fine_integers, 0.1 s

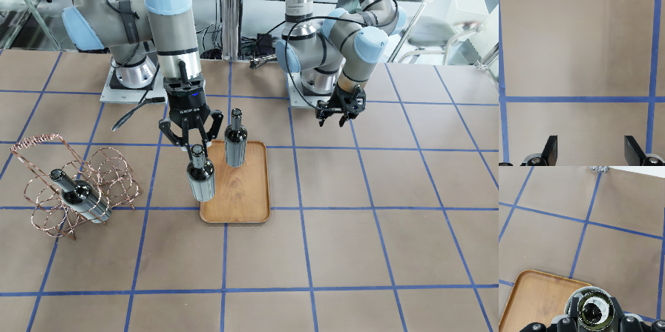R 532 -66 297, 47 12 -88, 27 -96 1, 31. L 295 342 121, 0 0 -100, 1 -100 0, 64. Camera 872 11 825, -50 6 -86, 2 100 6
53242,-6639,29672,-29653,-4056,-7595,3056,29498,34158,12051,-31383,-113,-3,6402

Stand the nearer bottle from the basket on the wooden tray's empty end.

52829,2152,26070,-29534,-3935,-8011,0,29504,34154,12054,-31385,-113,-7,6417
